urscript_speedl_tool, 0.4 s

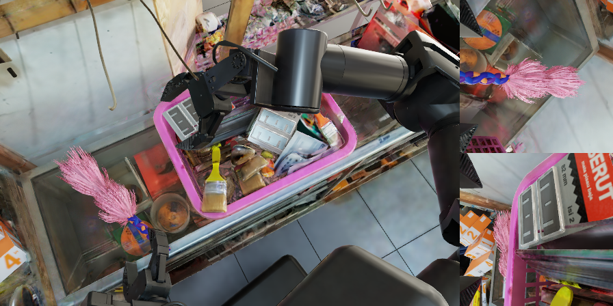R -133 647 318, -72 68 -14, 32 15 -94, 103. L -201 779 91, -32 55 77, 54 -56 63, 103. Camera 840, 0 93 37, 100 0 0

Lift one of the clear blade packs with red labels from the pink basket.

speedl(in_tool([0.024, -0.023, -0.008, -0.31, 0.06, -0.14]), a=5) # right
rq_move(0) # right
speedl(in_tool([0.000, 0.000, 0.000, 0.00, 0.00, 0.00]), a=5) # left
rq_move(0) # left
